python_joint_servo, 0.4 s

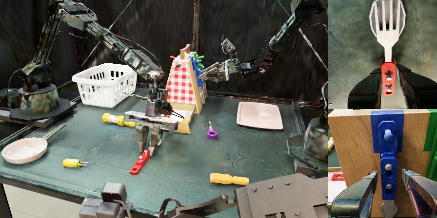R joints -55 21 29 106 60 -142, 283 -68 134, -6 97 -22, 100 6 0, 35. L joints -8 34 -4 -15 61 -88, -116 6 20, -24 1 -97, -3 -100 -1, 19. Camera -727 -251 432, 87 29 -40, 32 -95 0
right.servo_j([-0.968, 0.364, 0.505, 1.848, 1.042, -2.473])
right.gripper.move(0.035)
left.servo_j([-0.144, 0.601, -0.062, -0.257, 1.060, -1.533])
left.gripper.move(0.019)

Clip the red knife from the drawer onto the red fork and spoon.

right.servo_j([-1.028, 0.320, 0.553, 1.801, 1.080, -2.467])
right.gripper.move(0.036)
left.servo_j([-0.143, 0.604, -0.064, -0.257, 1.059, -1.541])
left.gripper.move(0.036)
